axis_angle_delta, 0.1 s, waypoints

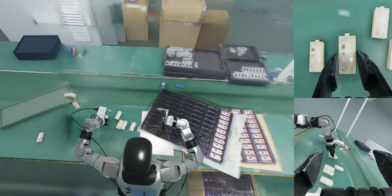R 275 -39 240, 11 99 12, 87 -15 46, 81. L 337 277 41, 56 -3 -83, -13 -99 -5, 27. Camera -166 -39 1061, 57 4 -82, 8 -100 1

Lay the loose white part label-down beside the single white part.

right position: 0.0 0.0 0.0; rotation: 0.26 0.30 -0.92 0.1; gripper: 8.2
left position: 0.4 0.8 -1.5; rotation: 0.38 0.91 0.14 5.1; gripper: 0.0
